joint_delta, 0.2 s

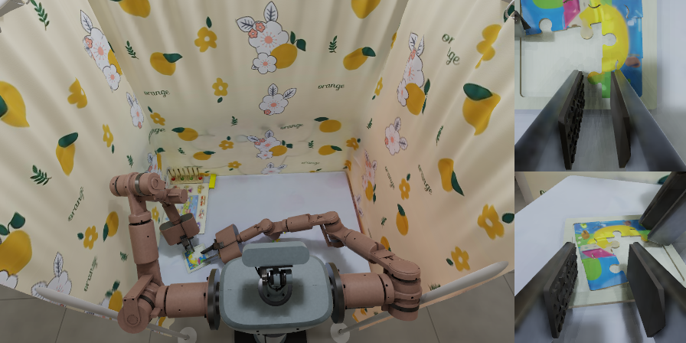R joints -45 109 159 51 -28 18 -104, 249 288 27, -25 88 -41, 96 27 0, 34. L joints -41 87 -107 110 2 43 145, 288 361 19, -38 -16 -91, -38 92 0, 17. Camera -164 35 1288, 57 -1 -82, -5 -100 -3

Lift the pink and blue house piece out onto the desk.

R506501483500561497457499 L503502500501501494499499
